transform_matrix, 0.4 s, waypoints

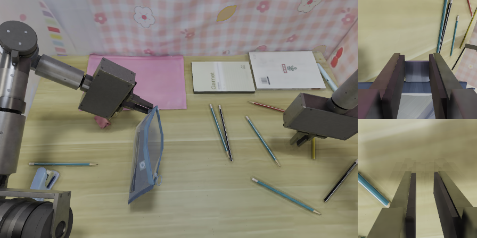R 438 -268 45, -9 8 -99, -24 -97 -6, 12. L 533 148 85, -7 -81 -58, 15 -58 80, 16. Camera 212 81 586, 49 -4 -87, -4 -100 2
right matrix: 0.967 -0.238 -0.095 0.438 -0.230 -0.970 0.083 -0.268 -0.112 -0.058 -0.992 0.045; gripper: 0.012
left matrix: 0.986 0.150 -0.075 0.533 0.028 -0.583 -0.812 0.148 -0.166 0.798 -0.579 0.085; gripper: 0.016

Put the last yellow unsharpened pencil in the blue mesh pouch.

right matrix: 0.946 -0.325 0.000 0.471 -0.325 -0.946 -0.001 -0.354 0.000 0.001 -1.000 0.059; gripper: 0.011
left matrix: 0.986 0.149 -0.075 0.533 0.026 -0.582 -0.813 0.148 -0.165 0.799 -0.578 0.085; gripper: 0.000
